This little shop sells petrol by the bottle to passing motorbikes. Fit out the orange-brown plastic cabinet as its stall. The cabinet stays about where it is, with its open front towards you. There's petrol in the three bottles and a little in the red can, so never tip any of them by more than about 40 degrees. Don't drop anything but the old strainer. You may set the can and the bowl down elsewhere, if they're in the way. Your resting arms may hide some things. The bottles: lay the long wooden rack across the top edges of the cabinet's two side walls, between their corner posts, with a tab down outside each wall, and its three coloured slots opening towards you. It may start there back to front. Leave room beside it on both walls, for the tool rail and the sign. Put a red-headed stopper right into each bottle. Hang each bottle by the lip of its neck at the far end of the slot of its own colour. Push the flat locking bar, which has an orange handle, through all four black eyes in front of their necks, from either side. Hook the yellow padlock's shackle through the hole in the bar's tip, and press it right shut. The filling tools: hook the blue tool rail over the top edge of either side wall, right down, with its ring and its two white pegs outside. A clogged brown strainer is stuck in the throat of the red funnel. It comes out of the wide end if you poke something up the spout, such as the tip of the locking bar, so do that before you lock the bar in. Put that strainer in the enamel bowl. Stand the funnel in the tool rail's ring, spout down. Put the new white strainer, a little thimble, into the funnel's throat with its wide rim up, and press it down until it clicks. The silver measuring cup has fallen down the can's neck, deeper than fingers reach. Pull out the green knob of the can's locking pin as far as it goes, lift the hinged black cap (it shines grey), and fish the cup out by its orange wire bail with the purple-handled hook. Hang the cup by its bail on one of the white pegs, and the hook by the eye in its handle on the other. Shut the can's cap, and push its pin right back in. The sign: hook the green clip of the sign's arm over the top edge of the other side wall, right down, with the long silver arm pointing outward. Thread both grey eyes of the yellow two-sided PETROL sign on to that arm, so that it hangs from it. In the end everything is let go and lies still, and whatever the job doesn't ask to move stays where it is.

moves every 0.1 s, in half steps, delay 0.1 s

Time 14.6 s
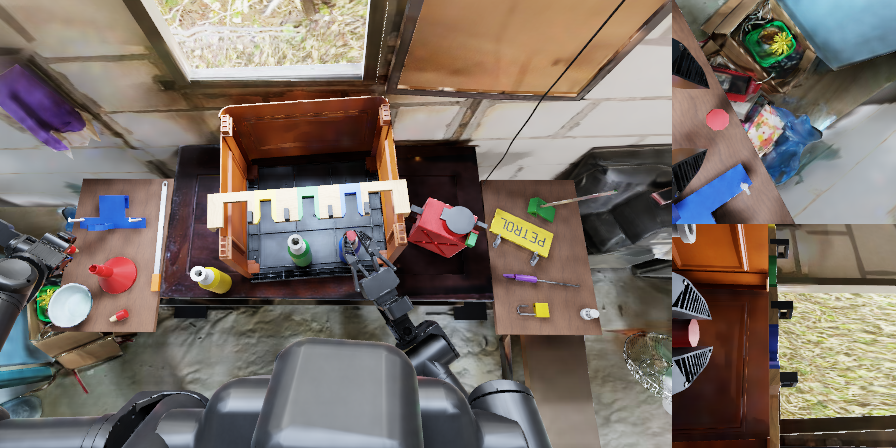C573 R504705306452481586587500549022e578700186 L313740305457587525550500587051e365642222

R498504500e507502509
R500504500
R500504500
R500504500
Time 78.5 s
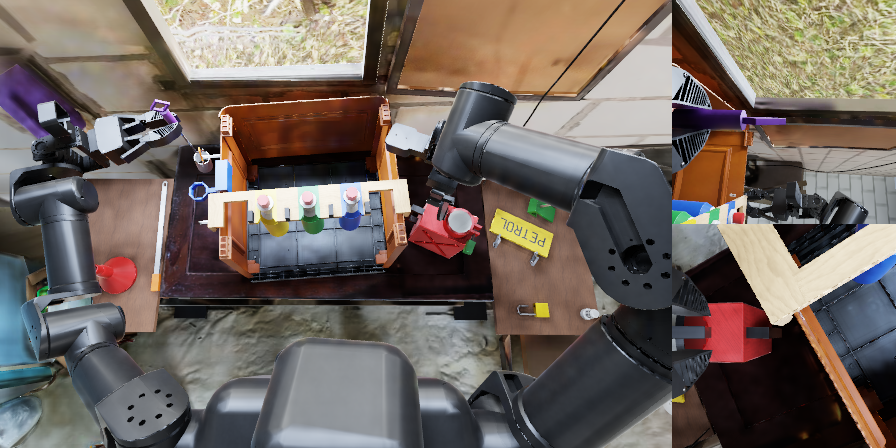C573 R552696325507600497543500590024e574586269 L417667356595501531531500405016e385670254

R498500498500500500480 L523508494
R498500500500500500490 L509516485
R498500500500500500490e512508503 L501522486
R498500500500500500490e512510503 L501524488
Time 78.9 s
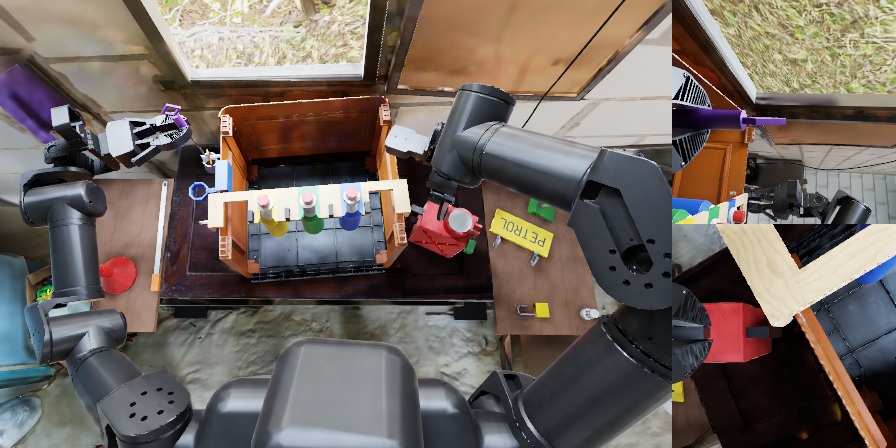C573 R552696325507600497542500591010e575586268 L421669354595501531531500405016e385672252

R506494497505500512490 L501526492
R514490495510500523490 L500530496
R523486488518500540490 L500534500
R530484483523500550490 L500536500
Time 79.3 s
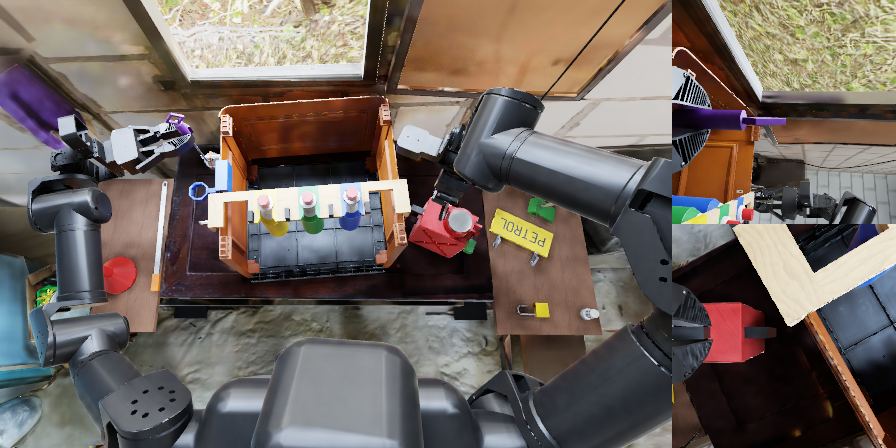C573 R554695324496600502542500591010e587589263 L421674353595501531531501405016e386674251

R534486480526500554490 L494522497
R534490480525500552490 L485510493
R530494483523500550490 L479502494
R529496485521500546490 L477502494
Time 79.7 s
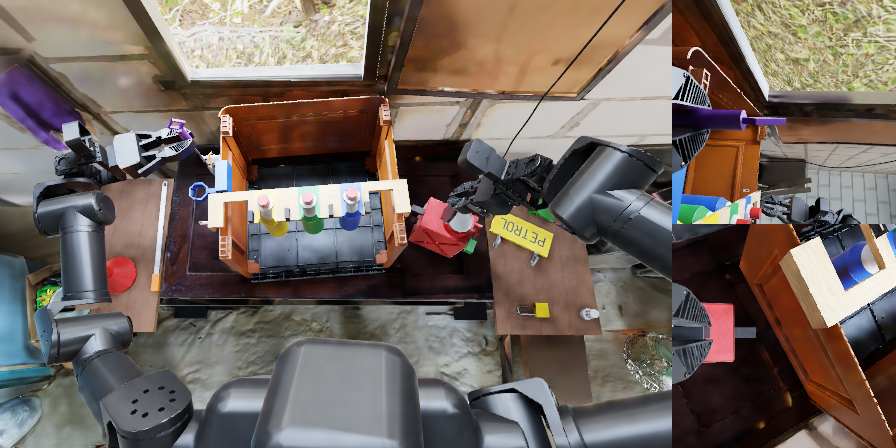C573 R562693321460590519542500591010e617605240 L419678352595501531531500405016e386675251

R519498488516502535490 L485484495
R511500493513502527490e529710431 L492466497
R507498493510500521490e504702445 L496458496
R508498497510504523490 L498460496
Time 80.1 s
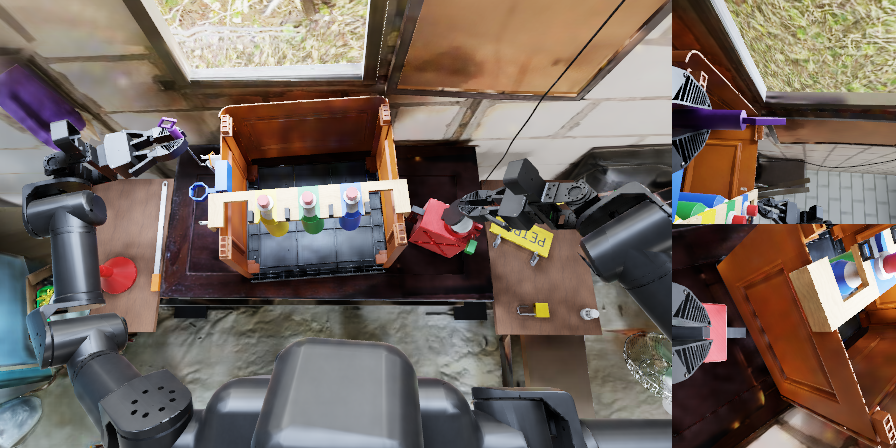C573 R566694318442576527542500591010e628637222 L417674351595501531531500405016e385673250

R511500493513500527490 L500458498
R515502492515500531490 L500458498
R519504492518500534490 L481486488506492503490
R521506492518500538490 L463514476511482507490
